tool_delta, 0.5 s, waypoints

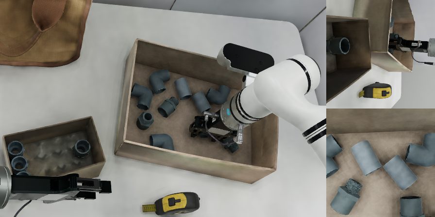R 347 831 324, 1 100 9, 99 0 -12, 40. L 102 691 159, 92 37 11, 37 -93 4, 38. Camera 855, 27 88 39, 96 -29 0

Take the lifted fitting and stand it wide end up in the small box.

R500499502499499499460 L500500500500500500501
